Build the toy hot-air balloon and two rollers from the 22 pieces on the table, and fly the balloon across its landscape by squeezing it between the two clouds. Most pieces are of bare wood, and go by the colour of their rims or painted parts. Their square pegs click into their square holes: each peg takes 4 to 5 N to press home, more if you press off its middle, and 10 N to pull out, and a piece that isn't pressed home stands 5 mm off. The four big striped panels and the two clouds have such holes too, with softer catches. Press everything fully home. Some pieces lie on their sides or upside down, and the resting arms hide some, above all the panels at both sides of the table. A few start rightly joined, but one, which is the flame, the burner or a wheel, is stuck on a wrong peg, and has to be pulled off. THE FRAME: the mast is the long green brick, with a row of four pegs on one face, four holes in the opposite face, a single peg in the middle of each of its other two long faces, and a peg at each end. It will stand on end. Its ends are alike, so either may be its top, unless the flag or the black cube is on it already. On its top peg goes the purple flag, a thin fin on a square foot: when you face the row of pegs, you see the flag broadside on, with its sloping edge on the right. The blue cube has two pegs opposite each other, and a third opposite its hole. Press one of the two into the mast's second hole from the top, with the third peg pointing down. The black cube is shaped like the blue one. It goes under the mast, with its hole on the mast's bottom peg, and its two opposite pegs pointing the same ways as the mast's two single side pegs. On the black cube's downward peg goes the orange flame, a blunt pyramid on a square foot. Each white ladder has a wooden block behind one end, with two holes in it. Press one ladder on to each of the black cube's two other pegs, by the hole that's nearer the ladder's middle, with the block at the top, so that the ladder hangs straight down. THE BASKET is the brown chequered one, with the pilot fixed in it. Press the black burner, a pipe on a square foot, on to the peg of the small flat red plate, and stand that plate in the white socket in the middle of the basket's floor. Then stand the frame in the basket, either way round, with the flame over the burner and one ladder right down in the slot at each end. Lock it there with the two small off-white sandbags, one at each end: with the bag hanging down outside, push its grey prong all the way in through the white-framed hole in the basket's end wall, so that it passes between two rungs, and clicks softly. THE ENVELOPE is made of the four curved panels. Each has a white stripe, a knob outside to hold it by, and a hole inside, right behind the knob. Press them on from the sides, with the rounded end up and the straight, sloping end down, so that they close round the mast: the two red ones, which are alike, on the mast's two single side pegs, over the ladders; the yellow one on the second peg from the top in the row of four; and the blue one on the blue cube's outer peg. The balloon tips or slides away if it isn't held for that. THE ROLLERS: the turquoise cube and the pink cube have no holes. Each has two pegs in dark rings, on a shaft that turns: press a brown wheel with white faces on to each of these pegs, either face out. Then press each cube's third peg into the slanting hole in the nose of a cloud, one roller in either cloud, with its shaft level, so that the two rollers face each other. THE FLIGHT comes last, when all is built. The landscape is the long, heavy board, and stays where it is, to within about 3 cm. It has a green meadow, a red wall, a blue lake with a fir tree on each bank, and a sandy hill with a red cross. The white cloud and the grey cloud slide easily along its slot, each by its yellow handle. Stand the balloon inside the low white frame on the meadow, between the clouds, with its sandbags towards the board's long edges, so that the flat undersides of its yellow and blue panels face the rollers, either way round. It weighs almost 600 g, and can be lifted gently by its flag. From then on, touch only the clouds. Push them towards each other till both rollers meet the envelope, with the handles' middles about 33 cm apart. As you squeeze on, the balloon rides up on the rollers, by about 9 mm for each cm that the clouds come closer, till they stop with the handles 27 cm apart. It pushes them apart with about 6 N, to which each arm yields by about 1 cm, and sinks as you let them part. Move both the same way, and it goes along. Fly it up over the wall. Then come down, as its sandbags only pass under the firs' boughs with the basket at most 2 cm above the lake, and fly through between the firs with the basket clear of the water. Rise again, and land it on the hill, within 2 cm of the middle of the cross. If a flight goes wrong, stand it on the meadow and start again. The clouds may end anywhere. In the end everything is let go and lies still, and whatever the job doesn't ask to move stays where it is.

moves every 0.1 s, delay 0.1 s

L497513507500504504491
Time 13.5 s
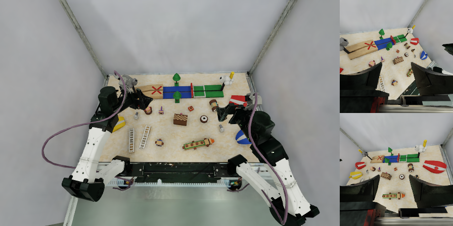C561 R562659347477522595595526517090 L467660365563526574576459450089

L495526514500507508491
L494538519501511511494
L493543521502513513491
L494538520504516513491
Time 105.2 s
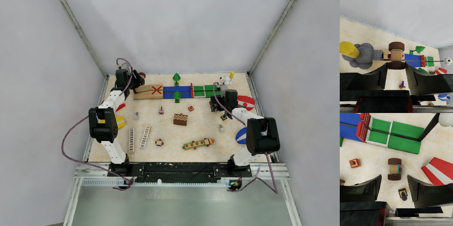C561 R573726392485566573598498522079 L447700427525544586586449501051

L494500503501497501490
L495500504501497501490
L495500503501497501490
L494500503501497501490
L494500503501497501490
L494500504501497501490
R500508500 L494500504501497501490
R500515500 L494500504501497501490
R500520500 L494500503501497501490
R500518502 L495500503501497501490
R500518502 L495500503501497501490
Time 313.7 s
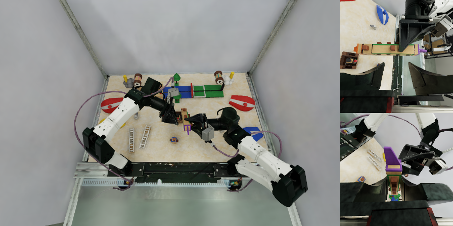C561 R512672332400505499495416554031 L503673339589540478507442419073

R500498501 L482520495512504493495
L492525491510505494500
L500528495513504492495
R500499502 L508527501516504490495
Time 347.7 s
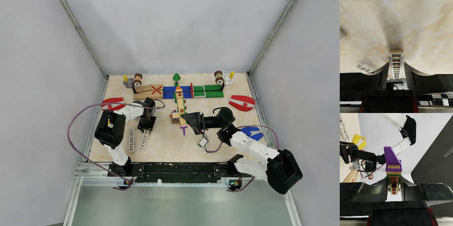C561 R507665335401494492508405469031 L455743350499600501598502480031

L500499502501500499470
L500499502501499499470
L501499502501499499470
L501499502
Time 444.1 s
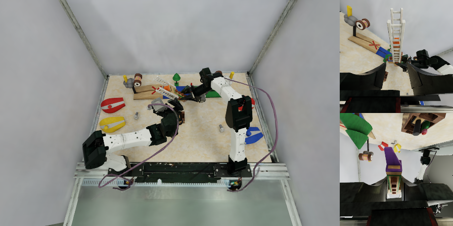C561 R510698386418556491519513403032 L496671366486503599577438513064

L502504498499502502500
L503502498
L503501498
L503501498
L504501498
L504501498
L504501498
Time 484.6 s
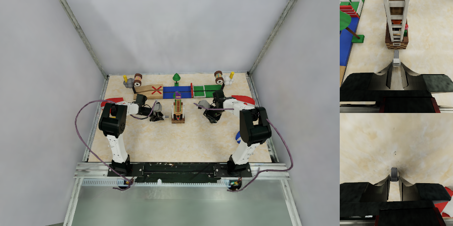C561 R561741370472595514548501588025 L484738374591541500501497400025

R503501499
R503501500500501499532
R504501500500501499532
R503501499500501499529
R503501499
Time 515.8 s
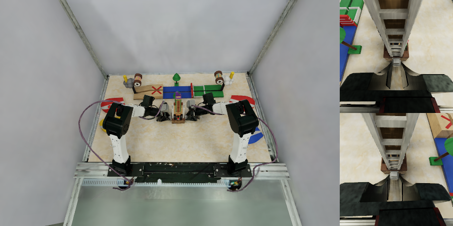C561 R518737375410544501500498600025 L495738373592540499501497400025

R484492494501494505490 L515491495502505496490
R484492495501494505490 L515491495502505496490
R488494496501496504490 L511493497502504497490
R491495498501497504490 L509494498502504497490
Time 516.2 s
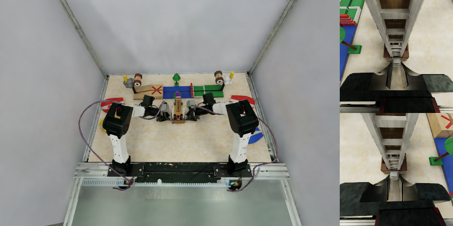C561 R518737375410544501500498600025 L495738373592540500501496400025

R493496499501497503490 L507495499502503498490
R495498500501498502490 L505496500502502498490
R498499501 L502498501502501499490
R500500502501499501490 L500499502
R501501503501500501490 L499499503502500500490
R501501502 L499500503
R501501502 L499500502
R501501502 L499499502
R501501502 L499500502
R501501502 L499500502
R501501502 L499499502
R501501502 L499499502
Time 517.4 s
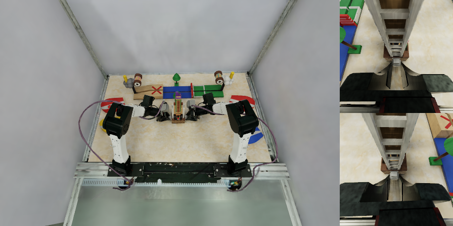C561 R518737375410544502500498600025 L495738373592540500501496400025

L499500502
L499500502
L499500502
L499500502
L499499502
L499499502
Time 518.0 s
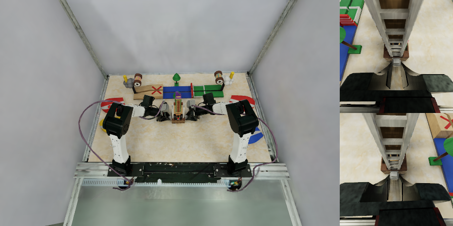C561 R518737375410543501500497600025 L495738373592540500501496400025

L499500502
L499500502
hold
R500501501500500499540 L499499502501500500540
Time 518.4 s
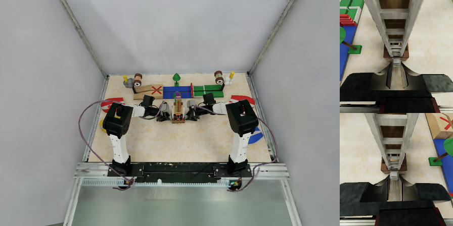C561 R518737375410543501500497600025 L495738373592540500501496400025

R500501500500500499540 L499499502501500500540
R500500501500500499536 L499499502501500500536
R501500501
hold
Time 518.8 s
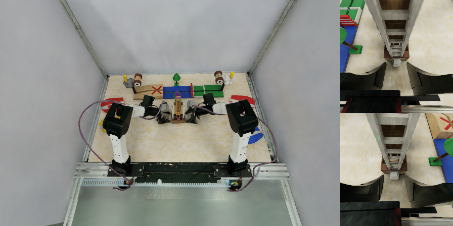C561 R518737375410543501499497600063 L495738373592539500501497400063

hold
hold
hold
hold
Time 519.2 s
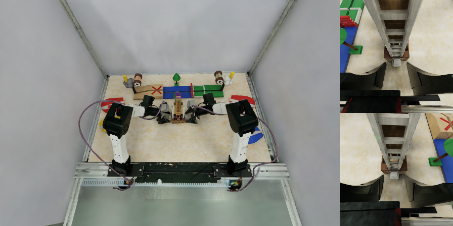C561 R518737375410543501499496600063 L495738374592539500501498400063

hold
hold
hold
hold
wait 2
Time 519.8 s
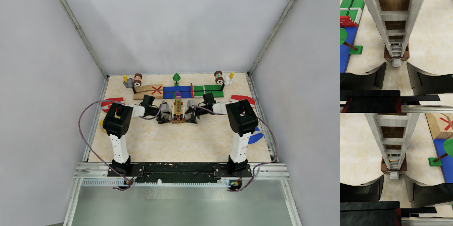C561 R518737375410543501499497600063 L495738373592540500501498400063

hold
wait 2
R513497502 L488498500
R526495503500501500500 L476495500
R535492502500502499500 L466492499
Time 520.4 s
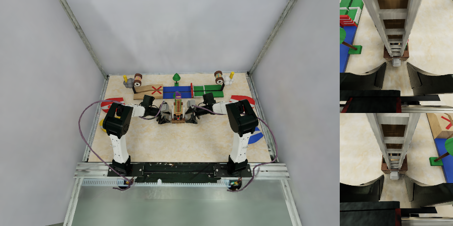C561 R520737375410544500499498600063 L494739373591541499501497400063

R541489501500503500500 L460487499500498499500
R539484497497508500500 L461481499498493500500
R535479496496512499500 L462478497496487501500
R534475499495517498500 L462475498494483502500
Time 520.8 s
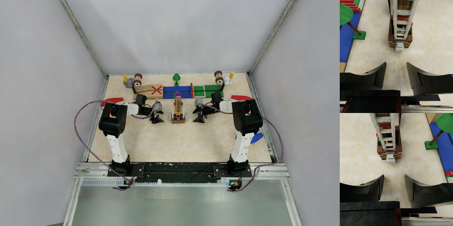C561 R534736378412547508509500600063 L481737376590543506509496400063

R536479497492520497500 L460479497491480503500
R538486498488523495495 L458484500489477505495
R540490499487524495495 L457488500487476506495
R540491499486525495494 L457490499486475506494
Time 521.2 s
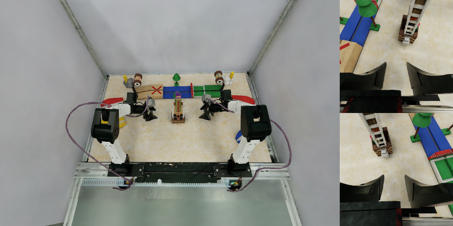C561 R545729380417550523529503596059 L469730379586547521528492404059

R540491499487525495500 L457489499486474506500
R539490498486526494500 L456489500487474506500
R539490498487526494500 L456489500487474506500
R540490499487526494500 L456488501487474506500
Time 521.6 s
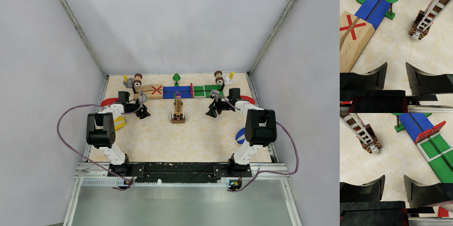C561 R557726383427558537551510585057 L456727382576555535550485415057

R541489501488526495500 L456486503488474506500
R542488503488526495494 L456482507490474506495
R542484507489526494494 L455480509491473506495
R542480509491526493494 L455480508491473506494
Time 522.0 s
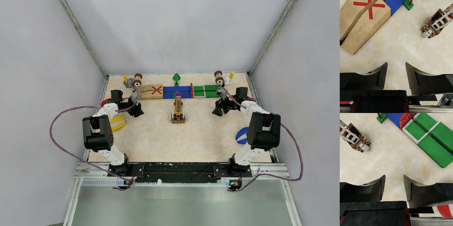C561 R570724383440566545570517569051 L444725384562564545570481431052

R542480508491527493500 L455480507491473506500
R542480506491527493500 L455480506491473507500
R543482506491527494500 L454480506491473507500
R543481506491527493500 L454480506491473507500
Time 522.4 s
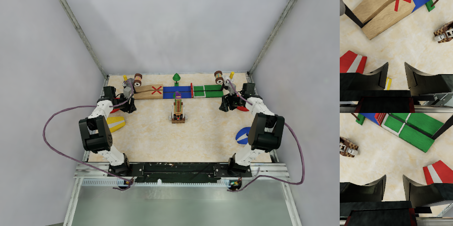C561 R582720386456574551586517549050 L431721388546572552585481451050

R544482506491527493500 L453481505491472507500
R544484505491527493500 L454484504490472506500
R544487505490528494500 L454488503489472506500
R544491504489528494500 L453491503488472506500
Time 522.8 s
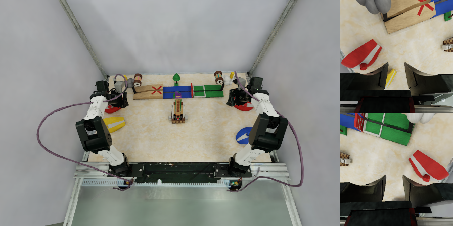C561 R595712389474579555596513526050 L418713392528578557595485473050

R544494503488528494500 L453494502488472506500
R544495502488528494500 L452493501488471506500
R545494501488528494500 L452492501489471506500
R546493502488529494500 L452492501489471506500
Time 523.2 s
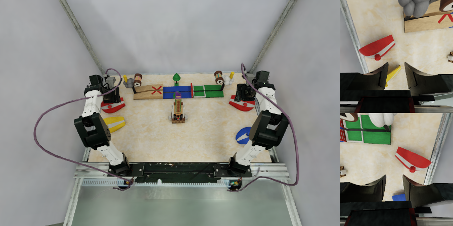C561 R607709391492585551600509501050 L405710395510584554599490498050

R544494501489528494500 L454493501489472506500
R533498498491522495500 L465497497491478504500
R526509496491519496500 L472507495492480504500
R521516495492517497500 L478515493493482503500
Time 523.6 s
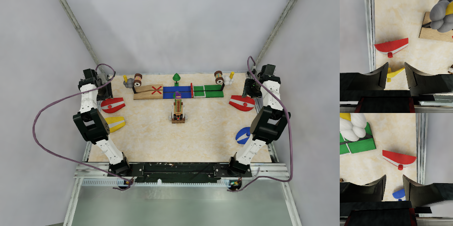C561 R617707392505589545598504481050 L395708397495588548598496518050

R519518498493515497500 L480516497494484503500
R516518499496512497500 L483516499496488503500
R512514500498509497500 L486513500499491503500
R509511501500506497500 L489509500501493503500
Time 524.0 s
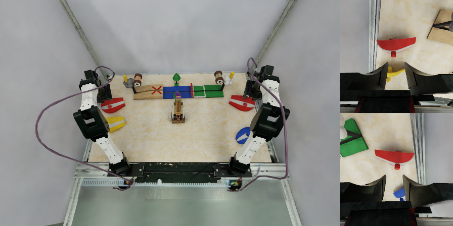C561 R620712391510592538596502471050 L392713396490591541596498527050

R508513501501505497500 L491510501501495502500
R507516501501504498500 L492513500501495502500
R506518499500503498500 L493514499501496501500
R506517500500503498500 L493516498500496501500
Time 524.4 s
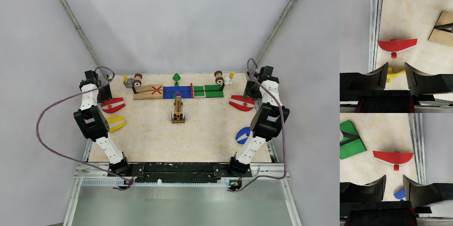C561 R620713391511592538595501470050 L392715397489590542596499528050

R506514501500503498500 L493513499500496501500
R506512500500503498500 L493509500501496502500
R506511500500503498500 L493509499501496502500
R506512499500503498500 L493509498500496501500
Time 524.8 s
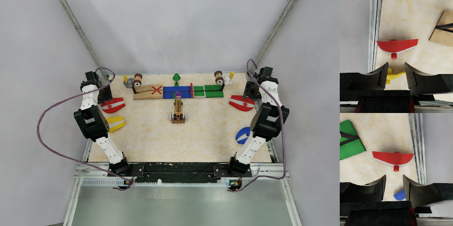C561 R621714392511591539595501470050 L391716397489590542596499528050

R505511498499503499500 L494508498500496501500
R505511498499503499500 L493506499500496501500
R505510498499503499500 L493506499500496501500
R505510498499503499500 L494506499500496501500
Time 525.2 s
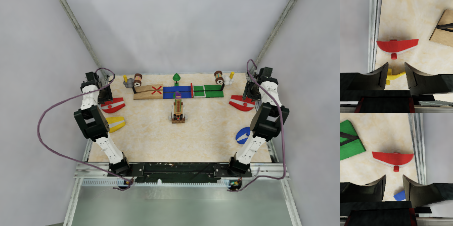C561 R621715392511591539595501470050 L392716397489590542596499528050

R505510498499503499500 L494506499500496501500
R505510498499503499500 L494506499500496501500
R505509498499503499500 L493506499500496501500
R504507499 L493506499500496501500
R503503500 L494506498500496501500
R502501501 L495506498500497501500
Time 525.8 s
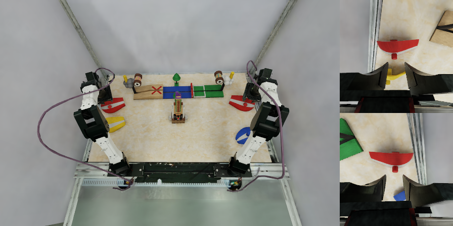C561 R622717391513592538595500468050 L391716397488590542596499529050

L495506498500497501500
L496506498
L496506498
L496506498
L496506498
L496505498
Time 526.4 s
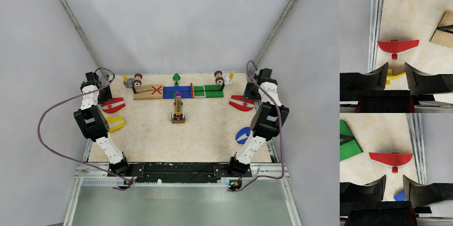C561 R622717392513592538595500468050 L391716397488590542596499529050

L496505498
L496506498
L496506498
R499509500 L495515497
R499516500 L495522497500497501500
R499521500 L495527497499497501500
R500514502 L494520498500497501500
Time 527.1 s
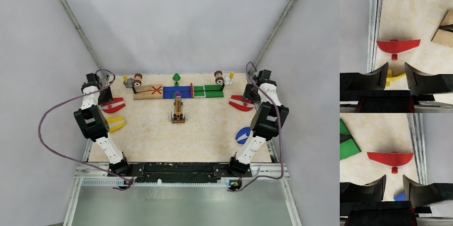C561 R622721390513592537594500467050 L391721396488590541595499530050

R500511504 L493516501501497501500
R501508505 L493514501502497501500
R500508504 L494515500501497501500
R500509503 L495516499500497501500
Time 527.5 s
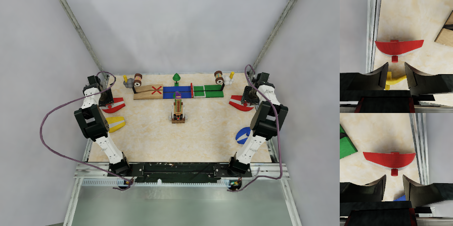C561 R622725391513592537594500467050 L390724396488590542595499530050

R500507503 L496514499
R499507502 L496514499
R499507502 L496514498
R499507502 L496514498
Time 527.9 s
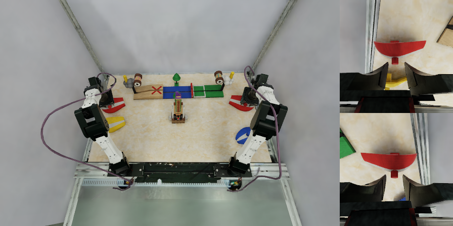C561 R622727391513592538594500467050 L390726396488590542595499530050

R499505502 L496512498
R499503502 L496509498
R499501502 L496507499
R499500502 L496506498
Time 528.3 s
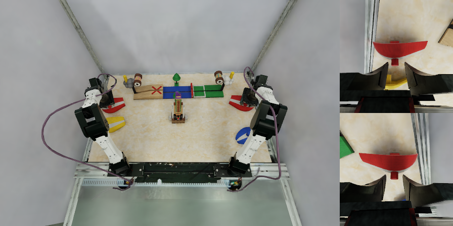C561 R622729391513592538594500467050 L390728396488590542595499530050

L496506497
L496506497
L496507497
L496506497
L496507497
L496507497
L497506497
L496506497
L496507497
R500499501500500499460 L496507497
R500499501500500499460 L497507497
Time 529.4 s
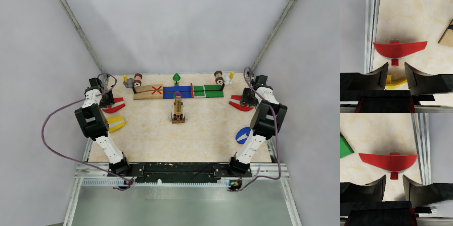C561 R622729391513592538594500467037 L390728397487590542595499530050

R500499501500500499463 L496507497
R500499501500500500480 L496506497
R500499501500500500479 L496507497
R500499501500500500479 L496506497
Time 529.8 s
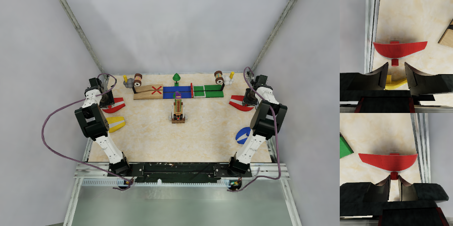C561 R622729391514592538594500467022 L390728397487590542595499531050

L496506497
L496506497
L496506497
L496506497
L497506497
L498505498
L499503499
hold
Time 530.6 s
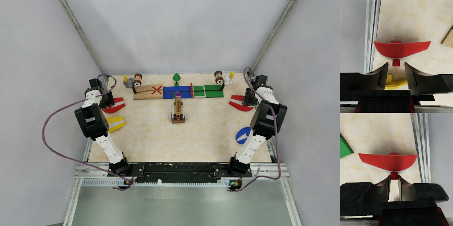C561 R622729391514592538594500467022 L389729396486590541595500532050

hold
hold
hold
L500500500501500500460
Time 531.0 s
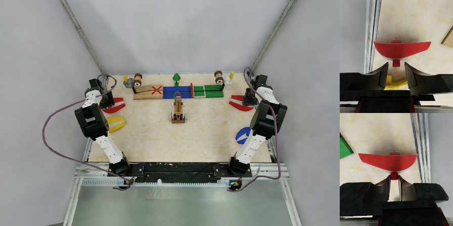C561 R622729391514592538594500467022 L389729396486590541595500532050

L500499500501500500460
L500499500500500500463
L500498500500500500479
L500498500501500500479
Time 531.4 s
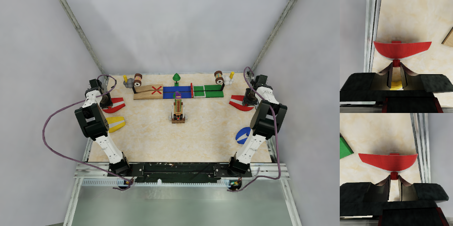C561 R622729391514592537594499467022 L389730396486590541595500532022

L500498500501500500479
hold
hold
hold
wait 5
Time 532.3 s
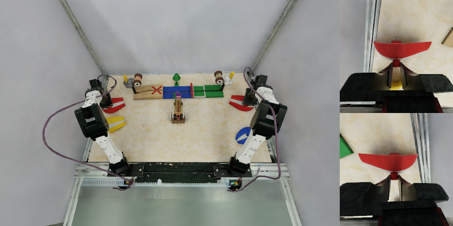C561 R622729391514592537594499467022 L389730396486590542595500533022

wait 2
R496487500 L504487500
R492475500 L508475500
R489465500501499499490 L512464500
R488458500503499498490 L516453501501501501490
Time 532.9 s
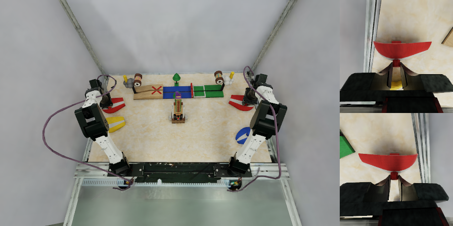C561 R621726392513592536595499468022 L390729394487591540594499533022

R488458497507494496490 L516448504507507505490
R489458496512489493490 L517447506513513508490
R488462496517485490490 L520454503516518510490
R484472495518482489490 L522465501517520512490
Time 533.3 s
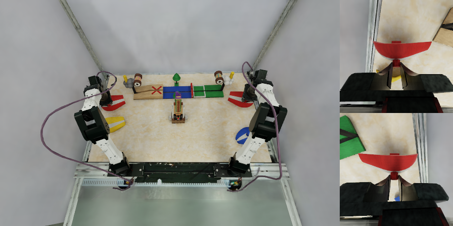C561 R617715391515589544596497474022 L393718394485587547596501528022

R481481497519480489490 L524474503518522512490
R480485502520479488490 L527478508519523512490
R479485504521478488490 L528478511521524512490
R478483505522478488490 L528475513522524513490
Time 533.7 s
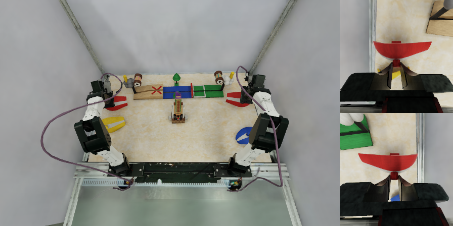C561 R610713388514581556599490490022 L400716389487579559599508512022

R478481507524478488490 L528473513523524513490
R478481507524478488490 L528472514524524513490
R477481506524477488490 L529472513524524513490
R476481506524477488490 L529472513524524513490
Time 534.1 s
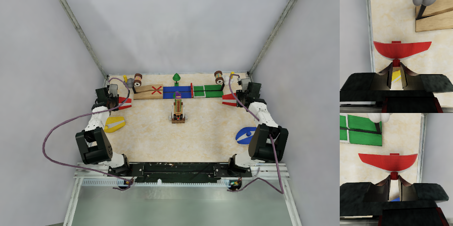C561 R603711386510570570598480507022 L407714388492568573598517495022

R475480505524477488490 L530472513524524513490
R475479505525477488490 L531471512524524513490
R474479504525477488490 L531471511524524513490
R474479504525477488490 L533470510524524513490
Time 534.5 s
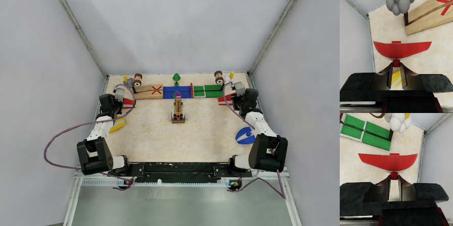C561 R596709385501558582592468521022 L415712386502555584594528480022

R473479503525477488490 L533470510525524513490
R472478502525477488490 L533470509525525513490
R472478501525477488490 L534470508525525513490
R471477500525476487490 L534469507525525514490
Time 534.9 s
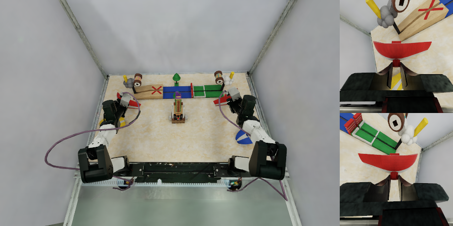C561 R589707384489544589584456532022 L422711385514541590586540468022

R470476499525476487490 L536468506525525514490
R470477497525476487490 L536468505525525513490
R469477495526476488490 L536468504525525513490
R469478494526476488490 L536469503525524513490
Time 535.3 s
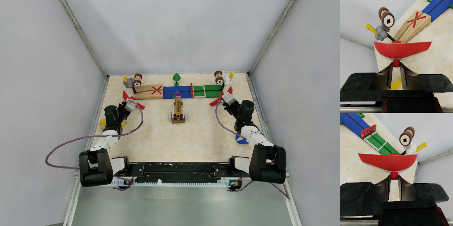C561 R582705384475532592571442539022 L429708384528528592574554460022

R468478493526476488490 L537470501525525513490
R468477493526476488490 L538470500525525513490
R468479492525476488490 L538471499525525513490
R468483490524476487490 L538473498525525513490
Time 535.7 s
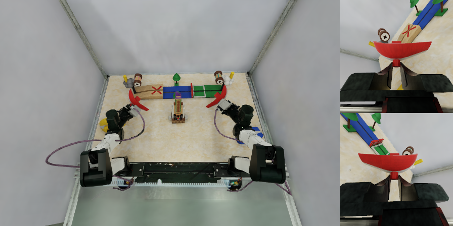C561 R574701383460518590557428540022 L437705382544515589560568458022

R468486488523476487490 L538477497524525513490
R467486486523476487490 L537479496523524513490
R467487485523476487490 L538478495523524513490
R467487484523476488490 L538478494524524513490
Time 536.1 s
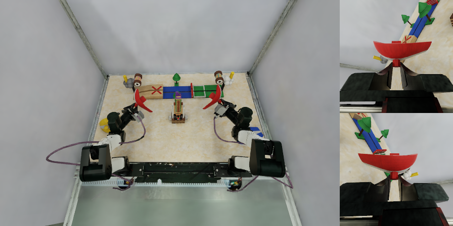C561 R566698381444509582541416537022 L446702381559506580545580460022

R468488483523477488490 L537479493524524513490
R469489482523477488490 L537482492523524513490
R469489481523477488490 L537483491523524513490
R469490480522477487490 L537483490523524513490
